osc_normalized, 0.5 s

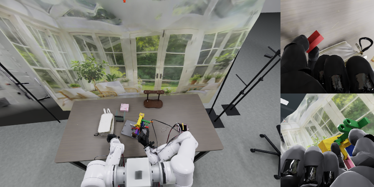R 372 -61 237, 78 -35 52, -39 -92 -2, 33, tips -21 -129 207, -9 -165 201, -10 -118 108, 4 -116 106, 15 -113 97. L 350 243 42, -4 4 -100, 86 51 -1, 10, tips -7 147 194, 0 152 179, -8 128 111, 4 125 96, 20 119 86. Camera -103 -8 1268, 65 -3 -76, -5 -100 -1

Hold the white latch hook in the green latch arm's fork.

[0.000, 0.000, 0.000, 0.000, 0.000, 0.000, 0.28, 0.000, 0.000, 0.000, 0.000, 0.000, 0.000, 0.000, 0.000, 0.000, 0.000, 0.000, 0.000, 0.000, 0.000, 0.000, 0.059, -0.052, 0.003, -0.022, 0.002, -0.533, 1.00, 0.000, 0.000, 0.000, 0.000, 0.000, 0.000, 0.000, 0.000, 0.000, 0.000, 0.000, 0.000, 0.000, 0.000, 0.000]
